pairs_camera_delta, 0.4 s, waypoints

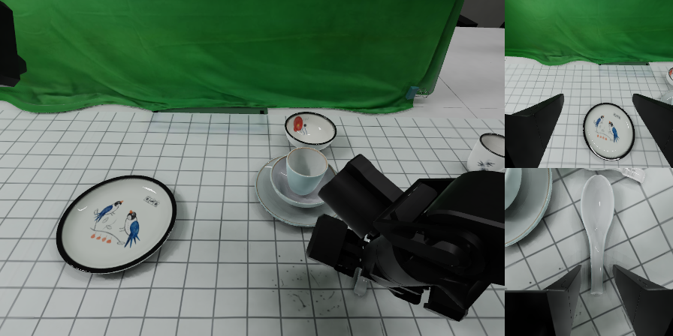R 173 151 413, 11 41 91, 91 33 -26, 37. L -277 -101 269, -4 -14 99, 100 -1 4, 84. Camera 426, 3 -68 -74

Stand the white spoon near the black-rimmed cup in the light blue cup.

R: position x=+0 y=+6 z=+6 rotation rx=+0.0 ry=+0.0 rz=-0.1 grip=-1 | L: position x=+0 y=+0 z=+0
